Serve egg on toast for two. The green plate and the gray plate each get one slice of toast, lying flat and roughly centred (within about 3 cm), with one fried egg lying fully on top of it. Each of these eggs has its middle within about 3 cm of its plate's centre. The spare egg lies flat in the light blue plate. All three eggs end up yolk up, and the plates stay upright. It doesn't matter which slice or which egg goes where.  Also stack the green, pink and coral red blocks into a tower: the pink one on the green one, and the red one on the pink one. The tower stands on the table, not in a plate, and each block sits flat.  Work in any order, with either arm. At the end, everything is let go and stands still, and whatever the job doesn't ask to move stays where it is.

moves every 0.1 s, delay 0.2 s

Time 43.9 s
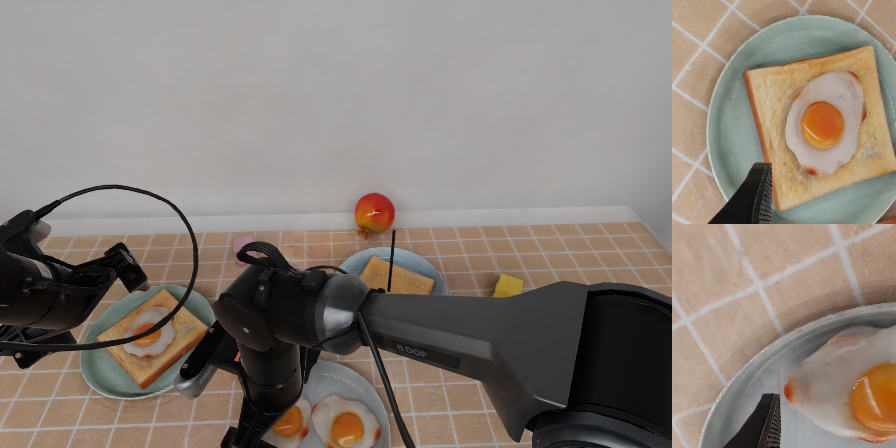C543 R489631303498600498537503593096 L435608323501587550578468554095

R500509500
R500510500
R501511499
R502512499
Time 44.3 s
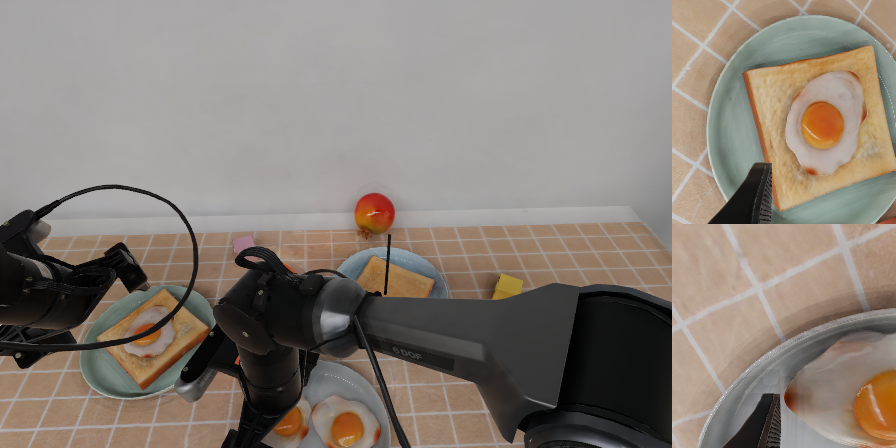C543 R489633303498600498537503593096 L435608323501587550578468554095

R502512499
R501511499
R501511499
R501512500
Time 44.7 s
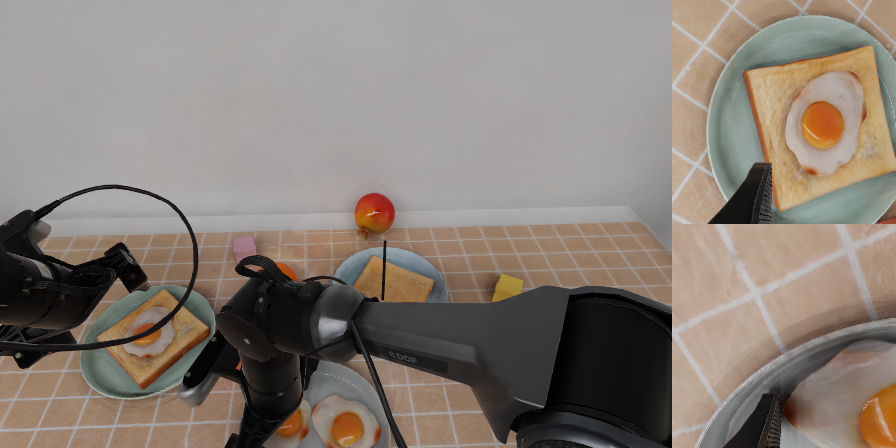C543 R489636303498600497537503593096 L435608323501587550578468554095

R502512500
R500500500500500500500
hold
hold
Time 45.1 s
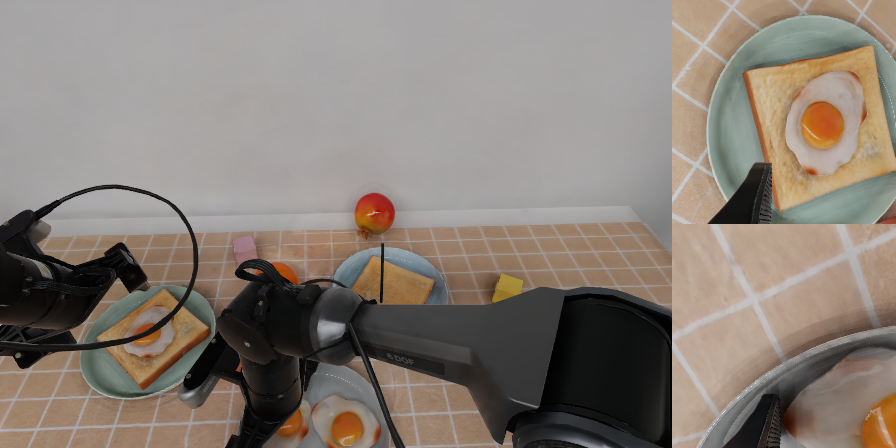C543 R489636303498600498537503593096 L435608323501587550578468554095

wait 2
R500503500
R500504500
R501503500500500500495
R500503500500500500495
R500503500500501500492
R500503500500501500492
R500503500500501500492
R500503499500500500495
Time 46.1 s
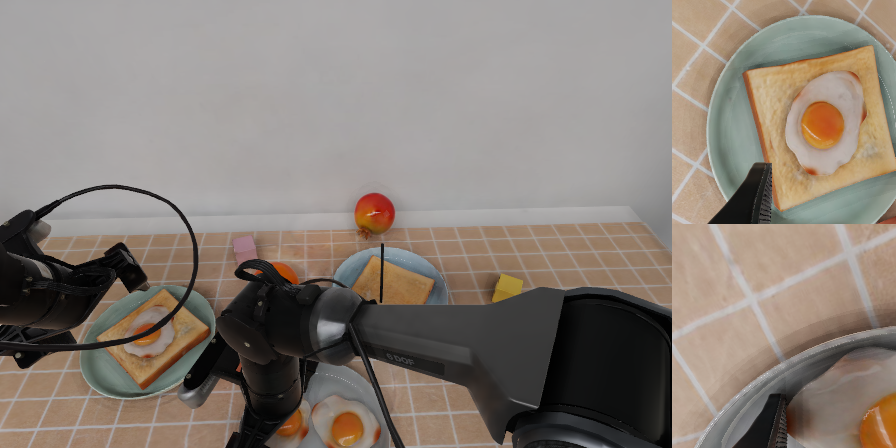C543 R489636303498600498536502593089 L435608323501587550578468554095

R500503499500500500495
R501491500500500501506
R501478501501500502500
R507473508501501503500
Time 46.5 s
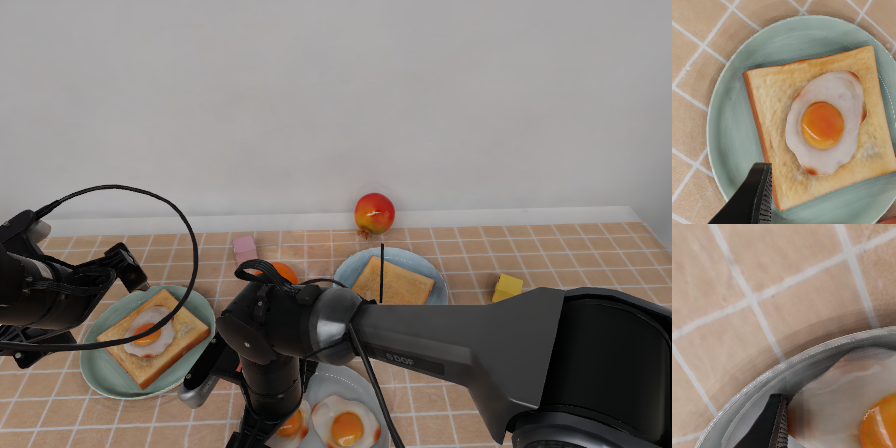C543 R489636303498600498536502593089 L435608323501587550578468554095

R513469516502501505500
R525475530502501505500
R536484541501501505500
R545491550501501505500
